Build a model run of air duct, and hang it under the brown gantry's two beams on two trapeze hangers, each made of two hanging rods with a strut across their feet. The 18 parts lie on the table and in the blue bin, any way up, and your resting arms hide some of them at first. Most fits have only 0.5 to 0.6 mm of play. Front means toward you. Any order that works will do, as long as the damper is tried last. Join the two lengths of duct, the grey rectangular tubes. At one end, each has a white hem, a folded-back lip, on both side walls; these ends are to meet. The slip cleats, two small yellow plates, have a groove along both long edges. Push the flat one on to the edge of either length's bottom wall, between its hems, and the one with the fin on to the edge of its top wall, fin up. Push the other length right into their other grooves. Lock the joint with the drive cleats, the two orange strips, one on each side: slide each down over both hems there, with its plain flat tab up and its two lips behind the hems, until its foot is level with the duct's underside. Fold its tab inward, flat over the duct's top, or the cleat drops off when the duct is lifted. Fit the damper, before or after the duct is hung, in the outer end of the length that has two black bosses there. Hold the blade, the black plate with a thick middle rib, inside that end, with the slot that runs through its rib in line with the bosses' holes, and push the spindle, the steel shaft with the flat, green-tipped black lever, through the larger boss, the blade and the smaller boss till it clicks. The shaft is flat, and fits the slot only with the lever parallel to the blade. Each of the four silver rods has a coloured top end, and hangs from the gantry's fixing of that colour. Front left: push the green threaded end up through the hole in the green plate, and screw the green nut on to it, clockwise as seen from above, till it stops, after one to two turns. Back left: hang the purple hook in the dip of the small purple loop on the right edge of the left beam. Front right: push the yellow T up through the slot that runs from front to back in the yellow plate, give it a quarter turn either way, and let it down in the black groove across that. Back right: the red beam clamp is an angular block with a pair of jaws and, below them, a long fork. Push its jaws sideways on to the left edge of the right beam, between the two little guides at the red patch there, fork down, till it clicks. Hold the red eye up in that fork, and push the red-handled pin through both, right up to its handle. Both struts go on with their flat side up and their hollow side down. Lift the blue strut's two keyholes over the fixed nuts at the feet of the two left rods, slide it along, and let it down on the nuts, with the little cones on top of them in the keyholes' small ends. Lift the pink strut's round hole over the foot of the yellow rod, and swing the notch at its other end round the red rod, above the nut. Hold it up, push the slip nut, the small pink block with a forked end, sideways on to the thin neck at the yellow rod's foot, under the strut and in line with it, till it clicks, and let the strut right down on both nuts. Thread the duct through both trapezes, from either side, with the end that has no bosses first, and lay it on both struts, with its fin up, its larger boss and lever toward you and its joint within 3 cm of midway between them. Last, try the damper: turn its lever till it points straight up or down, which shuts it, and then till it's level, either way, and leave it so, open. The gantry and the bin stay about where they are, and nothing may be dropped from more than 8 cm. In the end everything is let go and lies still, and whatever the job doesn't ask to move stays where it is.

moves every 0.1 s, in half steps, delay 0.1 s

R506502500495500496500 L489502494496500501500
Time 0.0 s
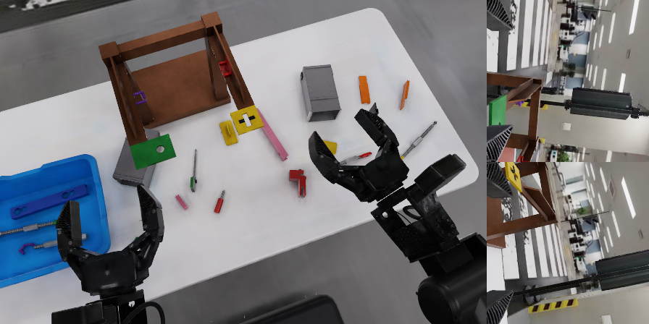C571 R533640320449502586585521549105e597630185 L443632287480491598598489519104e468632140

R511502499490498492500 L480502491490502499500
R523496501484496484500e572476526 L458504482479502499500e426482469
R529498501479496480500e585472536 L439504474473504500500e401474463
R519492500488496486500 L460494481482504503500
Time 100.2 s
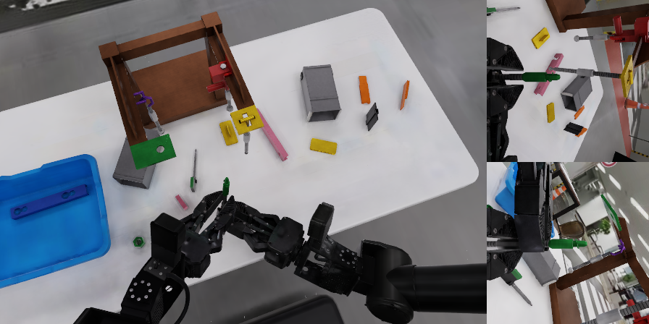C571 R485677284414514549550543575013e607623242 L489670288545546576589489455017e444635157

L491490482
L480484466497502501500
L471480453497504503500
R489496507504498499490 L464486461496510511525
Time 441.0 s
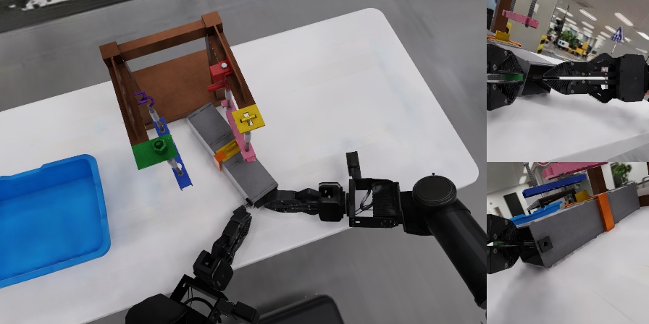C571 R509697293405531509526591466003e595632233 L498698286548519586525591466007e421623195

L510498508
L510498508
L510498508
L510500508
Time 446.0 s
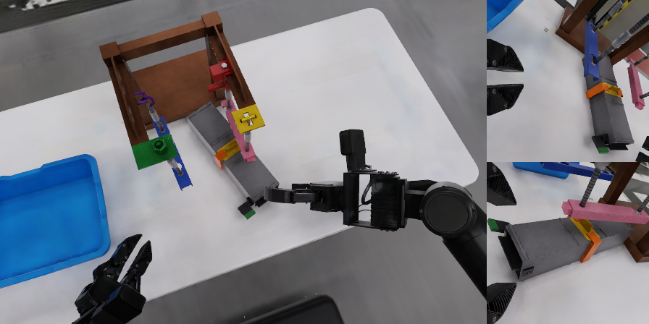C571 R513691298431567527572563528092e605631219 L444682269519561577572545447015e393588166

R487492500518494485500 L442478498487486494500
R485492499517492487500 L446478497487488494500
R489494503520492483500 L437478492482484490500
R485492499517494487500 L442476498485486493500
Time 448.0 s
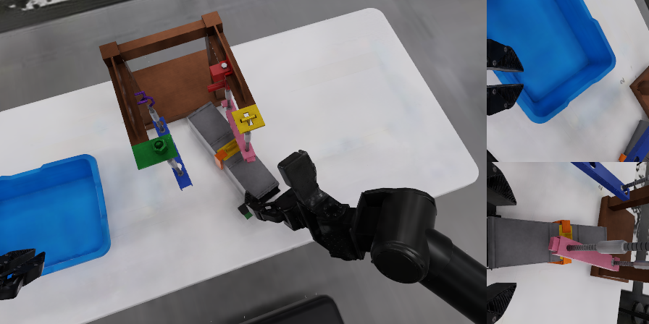C571 R507686303457570557581502559092e603631223 L401669260513588546596501471015e391569160

R496500499 L487496500
L494494504
L499496504
L499498504
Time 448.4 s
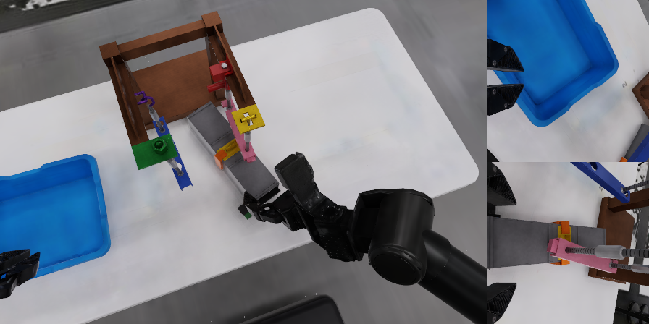C571 R507686303457570558580499560092e603631224 L399668260513589545596500472015e391569161

L497498503
L497498503
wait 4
R497506503
R494514506
R487532515498502499500
R481544519
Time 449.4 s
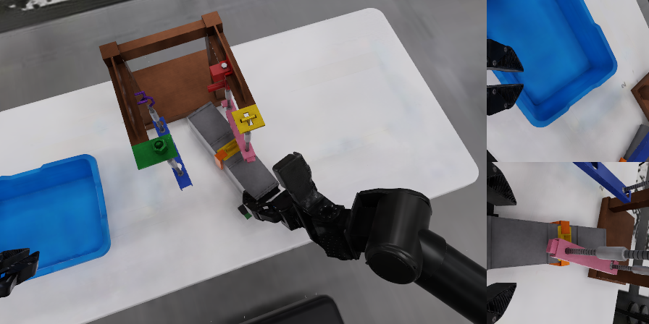C571 R506688304457570558580499560092e602631224 L399668261513589545596500472015e391569161

R487530513
R490526511
R487526515
R487528513496500499500
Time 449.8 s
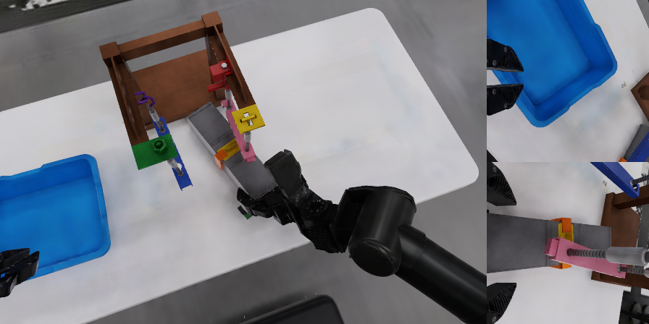C571 R503694307458570558580499560092e598633227 L399668261513589545596500472015e391569161

R491518508
R493512508
R494514506
R493512508
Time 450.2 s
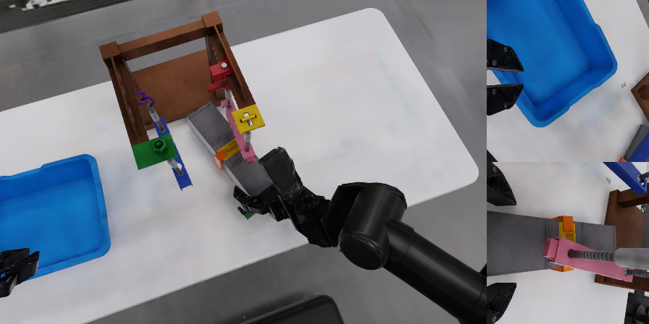C571 R501698309458571557580500560092e595633228 L399668261513589545596500472015e391569161

R494510506
R492510506
R492512506
R494508504
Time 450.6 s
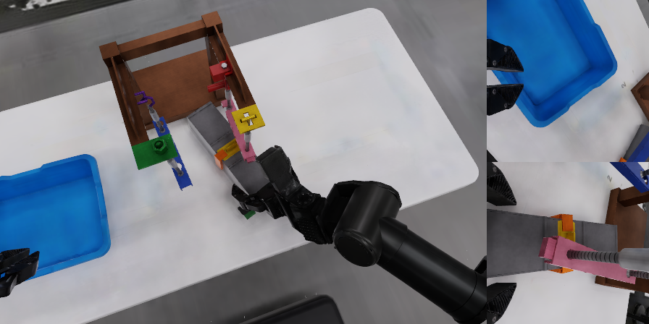C571 R500700311458571557580500560092e593634229 L399668261513589545596500472015e391569161

R497504501500500500460
R497502501500500500460
R498502499500500500460
R500500500500500500460
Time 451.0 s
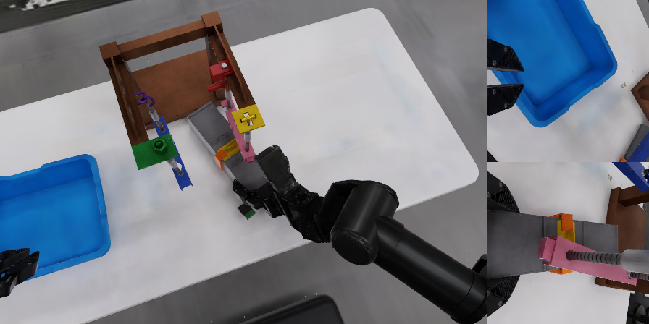C571 R499701312458571557580500560072e593634230 L399668261513589545596500472015e391569161

R501500498500500500460
R499500497500500500460
R500500500
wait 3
R504484495500498500490
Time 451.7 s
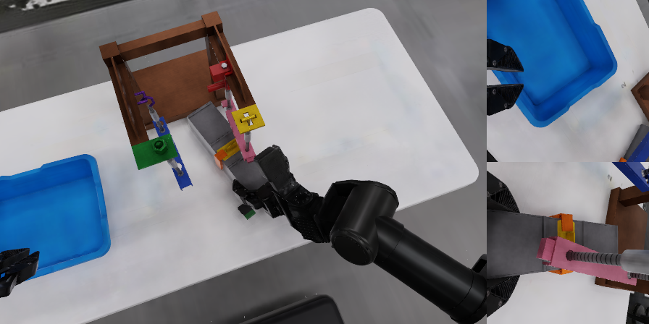C571 R499701312458571557580500560072e593633230 L399668261513589545596500472015e391569161

R509468492501494503490
R521472480503480503490
R535486465502468501490
R542494457503464499490
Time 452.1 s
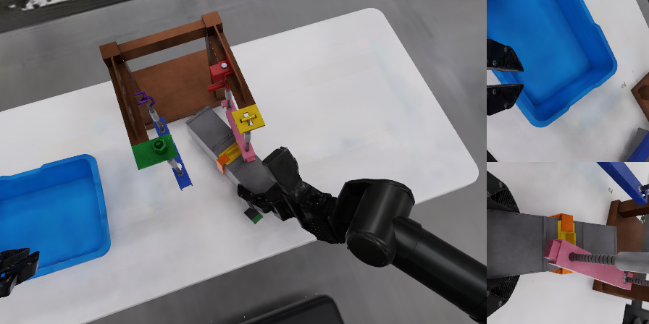C571 R503698307452571552573500568072e601630230 L399668261513589545596500472015e391569161

R538492456502462501490
R542492461501464503490
R546492469502466501490
R556492483502468501490
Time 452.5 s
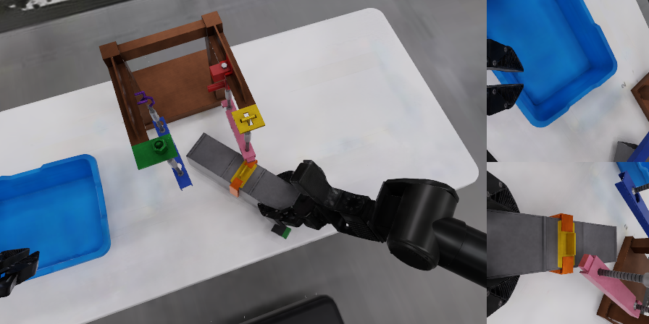C571 R512697298439571537552500585072e616620233 L399668261513589545596500472015e391569161

R563490495502470501490
R571492515503476499490
R570492525502482501490
R556490527502486501490
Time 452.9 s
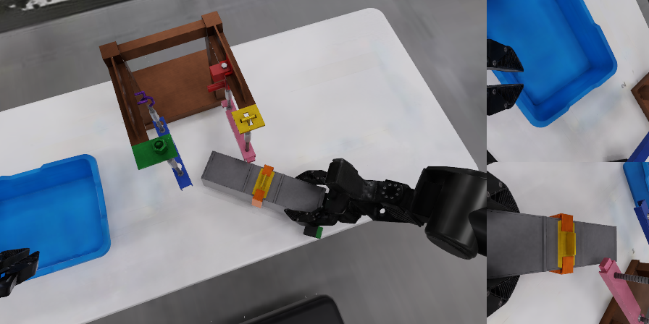C571 R525696296433570523533501594072e626610236 L399668261513589545596500472015e391569161

R557490531503488499490
R558488534502488501490
R566488543502488501490
R539490530502494501490
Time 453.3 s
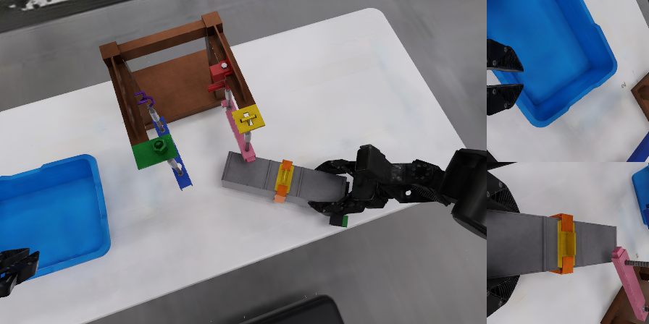C571 R537695301431570516523501597072e630604238 L399668261513589545596500472015e391569161

R538490531504494501490
R549486531501486503490
R570488544503488499490
R541488535504494499490
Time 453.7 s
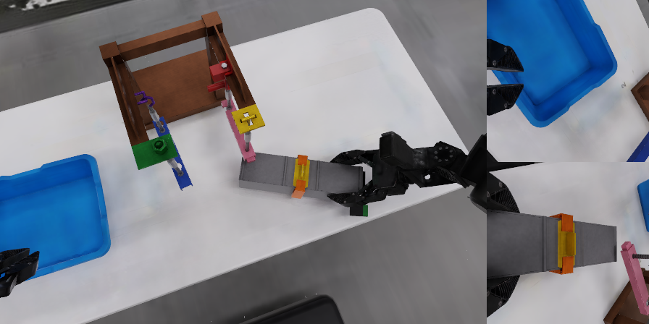C571 R547694305429570509514501599072e631602239 L399668261513589545596500472015e391569161

R538488531502494501490
R550484533501488503490
R560486543503490499490
R545470548502492501490
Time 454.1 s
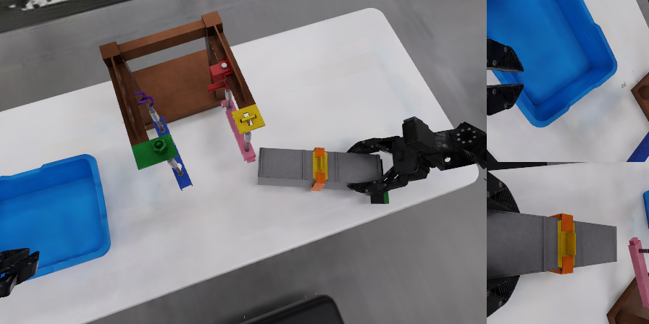C571 R557693310429570504506501600072e630601241 L399668261513589545596500472015e391569161

R531454552503492503490
R507434557
R482422555504502501490
R459412550504504501490
